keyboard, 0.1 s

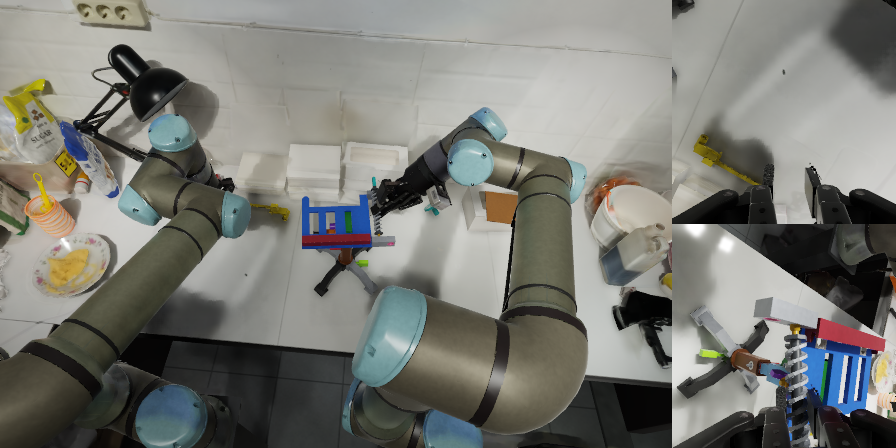R 116 761 553, -63 77 -11, -74 -63 -21, 19. L -291 805 590, -2 98 19, -92 6 -40, 27. Camera 1053, 1 83 56, 100 -2 0

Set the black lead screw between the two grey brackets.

R> x19
